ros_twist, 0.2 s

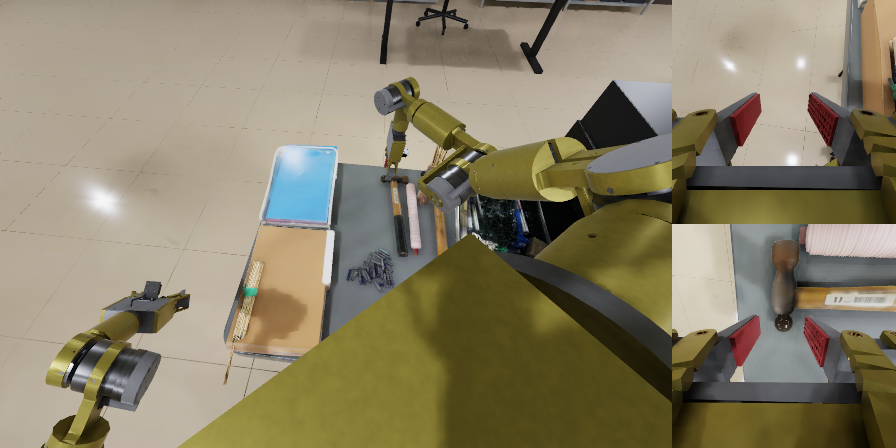R 576 -649 61, 12 -8 -99, -79 59 -15, 50. L 510 136 143, 59 -16 -79, -54 -81 -23, 53. Base. Head -35 54. Camera 51 -38 823, 47 -34 -81, -58 -81 0

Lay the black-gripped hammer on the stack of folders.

right_twist: {linear: {x: 0.003, y: -0.003, z: -0.127}, angular: {x: 0.00, y: 0.00, z: -0.01}}
right_gripper: {position: 0.051}
left_twist: {linear: {x: -0.001, y: -0.002, z: -0.001}, angular: {x: 0.00, y: 0.00, z: 0.00}}
left_gripper: {position: 0.053}
cmd_vel: {linear: {x: 0.000, y: 0.000}, angular: {z: 0.00}}
head: {pan: 0.00, tilt: 0.00}
